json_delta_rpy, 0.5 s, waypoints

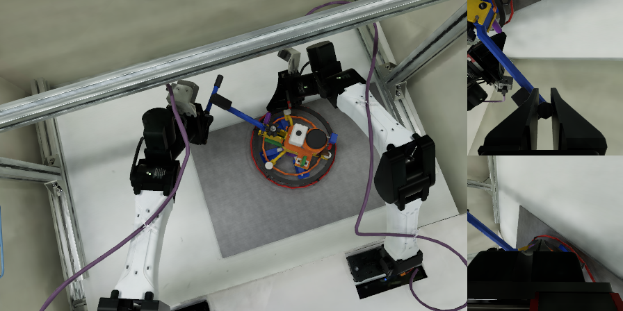R 505 -122 85, 28 76 -59, 30 -65 -69, 0. L 486 66 196, 62 -63 -48, 56 77 -29, 16. Camera 233 70 956, 18 -5 -98, -28 -96 0

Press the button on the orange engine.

{"right": {"position": {"x": -13.9, "y": 5.9, "z": -3.5}, "rotation": {"roll": 0.0, "pitch": 0.4, "yaw": -0.1}}, "left": {"position": {"x": -0.1, "y": 0.2, "z": -0.3}, "rotation": {"roll": -0.2, "pitch": -0.5, "yaw": 0.3}, "grip": 0.00}}
